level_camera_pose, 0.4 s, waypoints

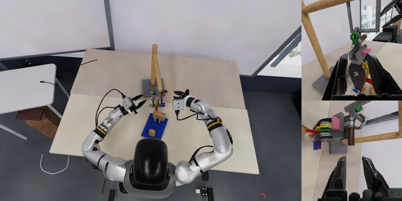R 144 774 467, -54 51 67, -4 -81 58, 25. L -23 806 461, 82 -9 57, 57 13 -81, 28. Camera 1041, 2 87 49, 100 -2 0
R536694367446551567496419558025 L494702365582491557557513419028

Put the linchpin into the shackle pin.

R536694367445552565495419559025 L493701365581491557558513420028
